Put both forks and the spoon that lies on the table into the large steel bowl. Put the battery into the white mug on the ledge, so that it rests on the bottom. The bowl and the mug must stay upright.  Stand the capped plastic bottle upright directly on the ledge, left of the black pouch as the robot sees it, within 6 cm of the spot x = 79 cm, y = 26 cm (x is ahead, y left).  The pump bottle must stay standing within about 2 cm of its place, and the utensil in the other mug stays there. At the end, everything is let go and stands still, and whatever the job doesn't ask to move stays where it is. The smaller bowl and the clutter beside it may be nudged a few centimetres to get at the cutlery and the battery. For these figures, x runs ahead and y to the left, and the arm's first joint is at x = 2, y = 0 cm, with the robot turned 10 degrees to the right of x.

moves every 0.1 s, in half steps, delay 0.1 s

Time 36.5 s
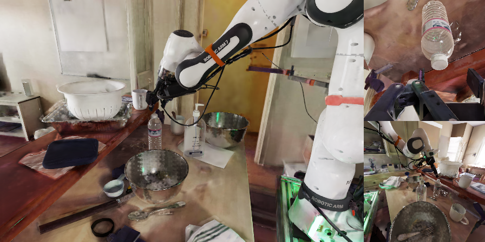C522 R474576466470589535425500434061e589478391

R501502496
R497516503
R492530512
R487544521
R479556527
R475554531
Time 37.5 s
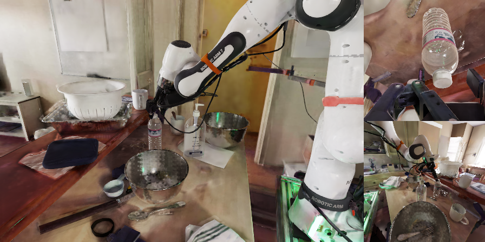C522 R474586468471590534425501434061e585480394

R476510527503500505488
R478506526503500505491
R479504524
R482504524
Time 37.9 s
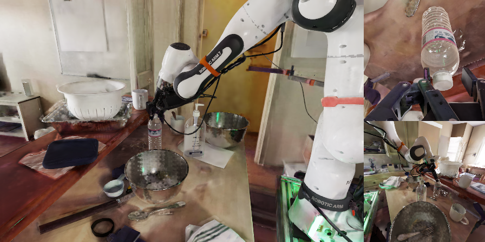C522 R473587468471589534425500434048e583480395

R482504524
R484506521
R488506514
R492504506
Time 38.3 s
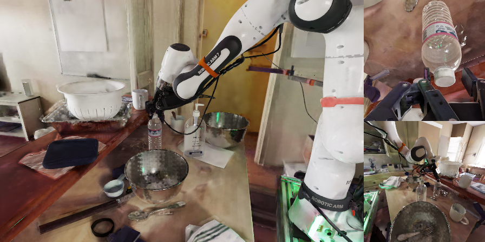C522 R471587471469588535425500434048e582481396

R496500502
R500496497500500500460
R503496497500500500460
R503496497500500500460
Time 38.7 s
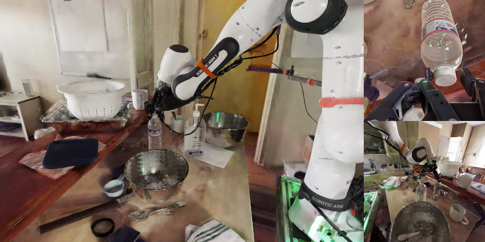C522 R470588472469588535425500434036e581482396

R504498495500500500465
R504498495498500499467
R504498495498500499467
R504498495498500499467
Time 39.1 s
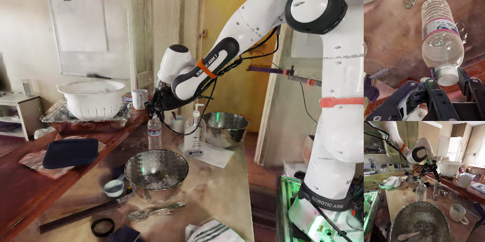C522 R470588472469588535425500434034e581482396

R504498495
R504498495
R504498495
R504498495
R504478495
R504456495
R502424489500496500490
R500398482498492499490
R496382446498486499490
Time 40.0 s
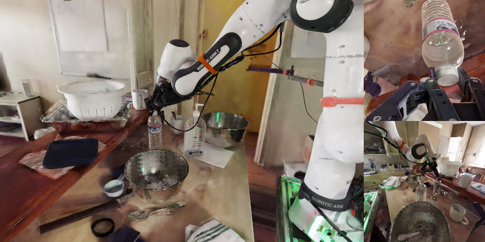C522 R470580470469588535425500434034e585480394

R493374414498480499490
R488382380498478499490
R485392359497478497490
R480406350497478497490
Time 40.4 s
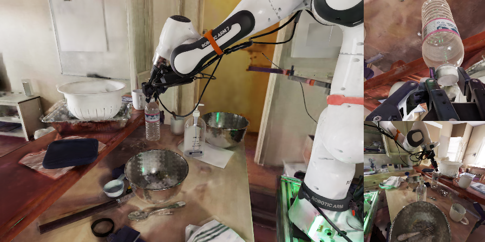C522 R468561456466588532431500427034e594476387

R474418347497478497490
R464424352498480499490
R456426356498482499490
R441428361497484500490
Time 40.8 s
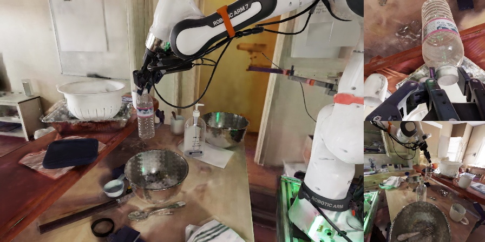C522 R464548432464589528440501420034e600474381

R428428363497486500490
R413430368494488500490
R402434372496488499490
R385440376496488499490
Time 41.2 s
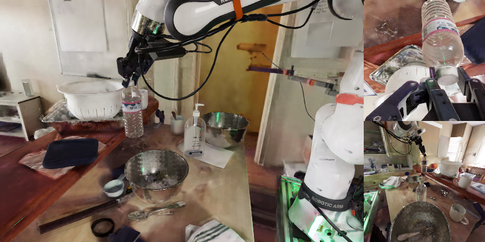C522 R456535410461589525447501415034e599474378

R373448381496488499490
R362456385497488500490
R356462388500490500490
R349474387500490500490
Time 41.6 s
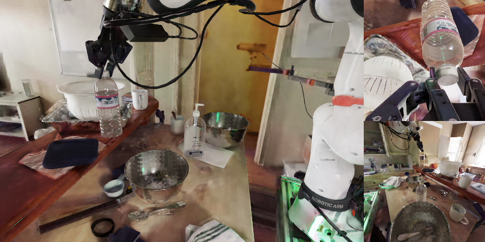C522 R442526390459589521454500411034e588477378

R345484383500488500490
R344504380499488502490
R344520377499486502490
R353548385499486502490
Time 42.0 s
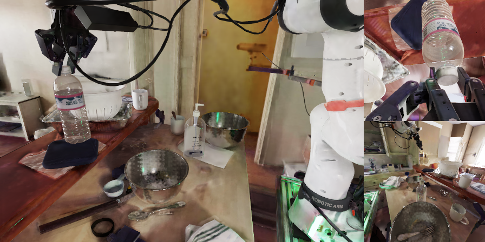C522 R425524371458589518461500408034e571485377

R364568392500488503490
R391586421500490503490
R414594446500492503490
R442588476
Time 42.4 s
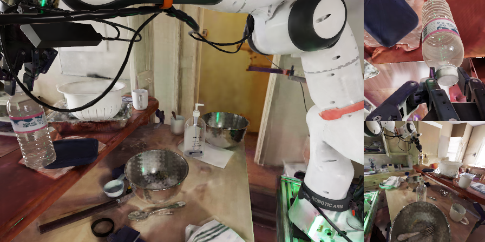C522 R412535356458590515468500405034e556495373

R457576492
R469556499500500506490
R477544502502502507490
R482530505503502505490
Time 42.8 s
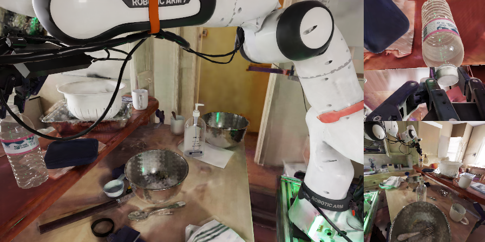C522 R408543354458590513469499405034e553499373

R485522505
R485516505
R485514505
R485514505
R485514505
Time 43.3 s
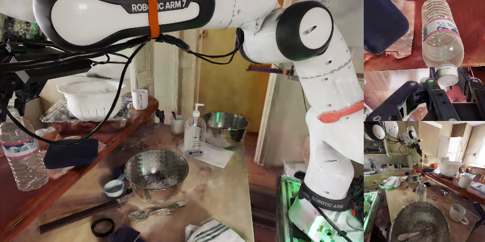C522 R408544354457589514468500405034e552499373

R486514504
R490512502
R494506498
R497502497
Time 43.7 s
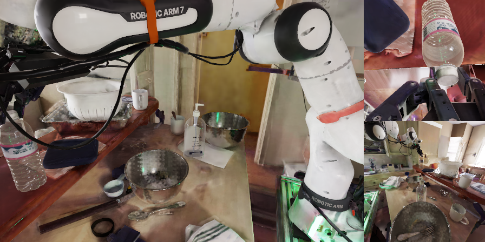C522 R406546355456589515468500405034e552500373

hold
R501496498
hold
hold
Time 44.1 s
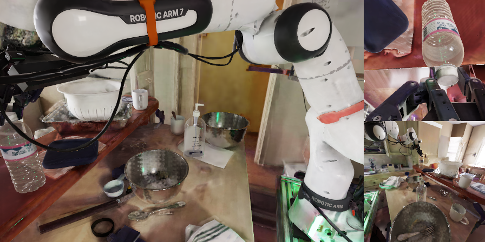C522 R406546355456588515468500405034e552500373

hold
hold
hold
hold
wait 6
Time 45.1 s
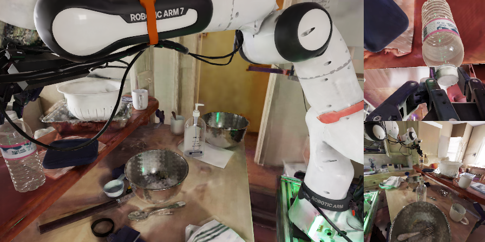C522 R406546355456588515468500405034e552500373

hold
R500510500
R500520500
R500520500
R501518498
R500514497
R500512497
R498510499499500502529
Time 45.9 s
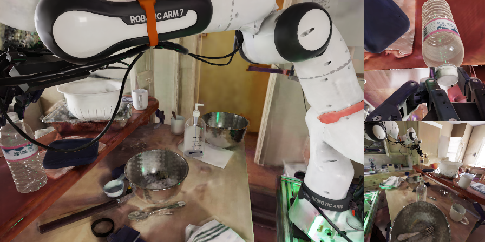C522 R407547355456589515468501405034e552500373

R498510499499500502529
R498510499499500502529
R501506498500500500521
R502504501498500499512
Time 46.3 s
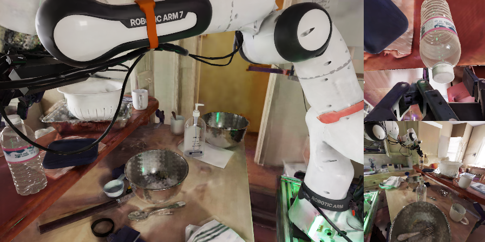C522 R406548355456588515468500405060e552500373

hold
hold
hold
hold
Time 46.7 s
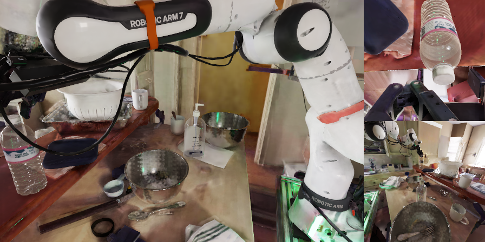C522 R406548355456588515468500405063e552500373

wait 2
R503498497
R501498496
R511480494
R519464490
R536438486501496496500
R550422485505496491500
